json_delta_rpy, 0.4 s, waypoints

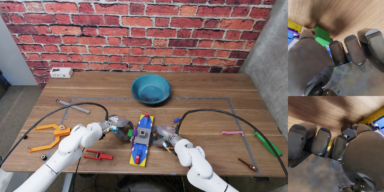R 491 -37 32, 10 46 -88, -99 16 -2, 19, tips -17 -142 245, -16 -170 246, -3 -137 150, 18 -140 143, 34 -151 127. L 514 102 40, -4 -28 -96, 99 -15 0, 37, tips -47 143 238, -47 190 238, -19 146 142, 0 150 131, 19 159 122. Camera 41 8 890, 66 1 -75, 2 -100 0

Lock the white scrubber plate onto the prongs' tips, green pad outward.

{"right": {"position": {"x": -0.2, "y": 0.2, "z": 0.0}, "grip": 0.00, "thumb": {"thumb_x": 0.0, "thumb_y": 0.3, "thumb_z": 0.2}, "index": {"index_x": 0.2, "index_y": 0.6, "index_z": -0.3}, "middle": {"middle_x": 0.0, "middle_y": -0.1, "middle_z": -0.1}}, "left": {"position": {"x": -0.9, "y": 0.0, "z": -5.2}, "rotation": {"roll": 0.0, "pitch": 0.1, "yaw": 0.1}, "grip": 0.00, "thumb": {"thumb_x": -0.1, "thumb_y": -0.3, "thumb_z": 0.1}, "index": {"index_x": 0.1, "index_y": -0.3, "index_z": 0.0}}}
